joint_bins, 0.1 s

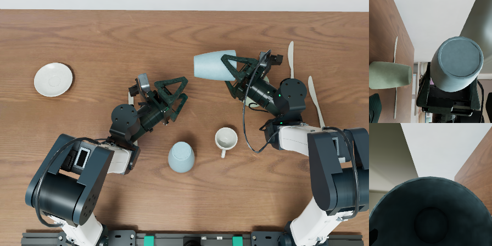R joints 8 108 42 69 -44 89, 431 -76 199, 62 78 3, 6 -1 -100, 76. L joints -20 105 30 75 30 -91, 379 32 167, 66 -75 -1, 1 0 100, 92. Camera 28 35 899, 34 -1 -94, 0 -100 1

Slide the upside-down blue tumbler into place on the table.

128 128 129 127 128 128 194 128 128 128 128 128 128 255
